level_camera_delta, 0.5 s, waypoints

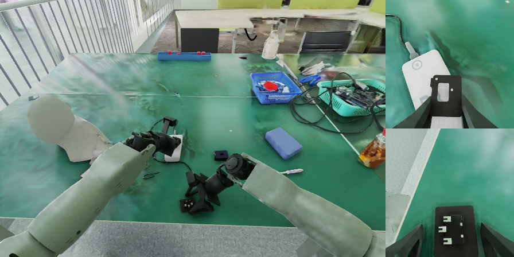R -8 607 334, -72 67 -19, -20 6 98, 62. L -79 558 573, 40 62 68, 86 0 -50, 30. Base. Camera 624, 0 64 77, 100 0 0

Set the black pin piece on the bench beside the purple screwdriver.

R499496501501500501438 L495507502501500500470 B500500500
